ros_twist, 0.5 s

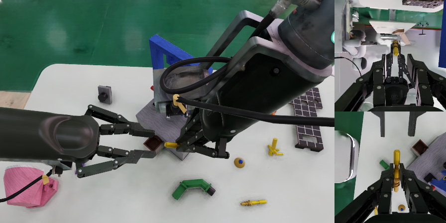R 367 -19 295, -6 41 -91, 100 8 -3, 10. L 363 44 310, 5 -93 -35, 100 8 -5, 34. Camera 238 -3 651, 49 4 -87, 2 -100 -3

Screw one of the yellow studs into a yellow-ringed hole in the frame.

right_twist: {linear: {x: 0.000, y: 0.000, z: 0.000}, angular: {x: 0.00, y: 0.00, z: 0.00}}
right_gripper: {position: 0.000}
left_twist: {linear: {x: 0.003, y: -0.032, z: -0.014}, angular: {x: 0.01, y: -0.01, z: 0.02}}
left_gripper: {position: 0.035}
